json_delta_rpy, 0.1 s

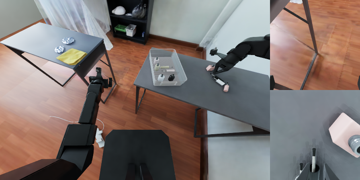R 585 -482 34, -1 0 -100, 58 -81 -1, 15. L 610 259 -72, 85 7 -52, 1 -99 -13, 99. Base. Camera 218 25 439, 50 0 -87, 0 -100 1

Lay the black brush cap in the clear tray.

{"right": {"position": {"x": -0.7, "y": -0.2, "z": -3.0}}}
